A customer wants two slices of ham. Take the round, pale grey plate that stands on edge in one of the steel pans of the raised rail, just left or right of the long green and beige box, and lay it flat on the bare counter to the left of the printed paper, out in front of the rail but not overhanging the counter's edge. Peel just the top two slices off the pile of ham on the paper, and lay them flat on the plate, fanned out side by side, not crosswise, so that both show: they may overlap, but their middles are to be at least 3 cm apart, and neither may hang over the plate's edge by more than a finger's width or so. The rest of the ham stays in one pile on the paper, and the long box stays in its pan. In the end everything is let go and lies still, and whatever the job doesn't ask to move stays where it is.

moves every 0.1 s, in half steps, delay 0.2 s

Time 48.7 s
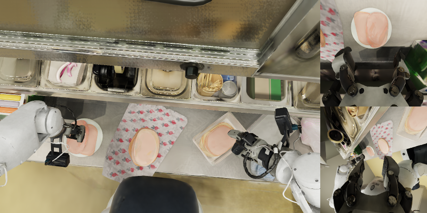C575 R550695279453574548551567445044e612664179 L419750291501600500401501510090e398635233

hold
hold
hold
hold
hold
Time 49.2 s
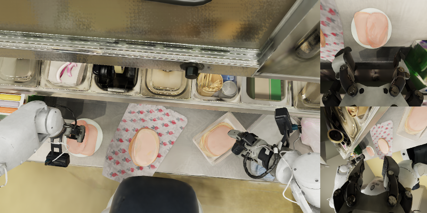C575 R550695279453574548551567445044e612664179 L419750291501600500401501510090e399635233

hold
hold
hold
hold
hold
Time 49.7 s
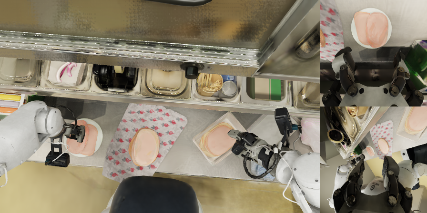C575 R550695279453574548551567445044e612664179 L419750291501600500401501510090e399635233

done
